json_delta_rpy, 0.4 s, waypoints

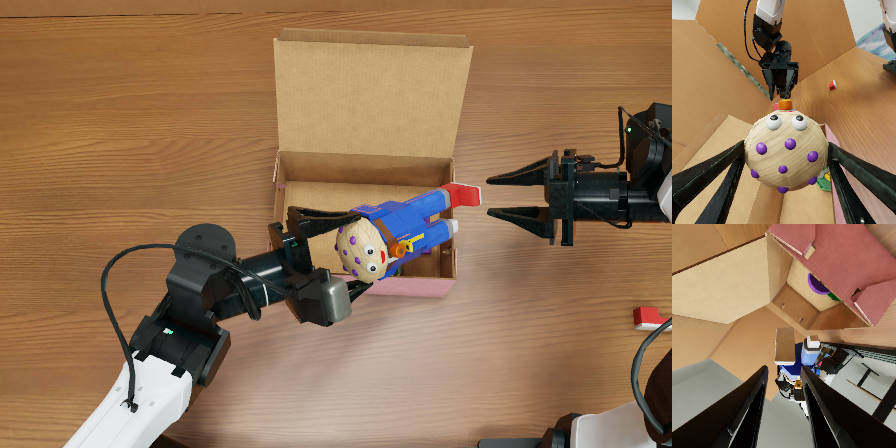R 309 -164 215, 19 91 -37, -80 -8 -60, 32. L 241 10 229, 32 -93 -16, -76 -15 -63, 77. Camera 23 42 902, 35 -1 -94, -3 -100 0

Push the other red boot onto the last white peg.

{"right": {"position": {"x": -16.7, "y": -42.0, "z": -23.8}, "rotation": {"roll": -10.8, "pitch": -18.1, "yaw": 2.0}, "grip": 0.36}, "left": {"position": {"x": -0.2, "y": -0.1, "z": 0.0}, "rotation": {"roll": 0.0, "pitch": 0.0, "yaw": -0.1}, "grip": 0.41}}
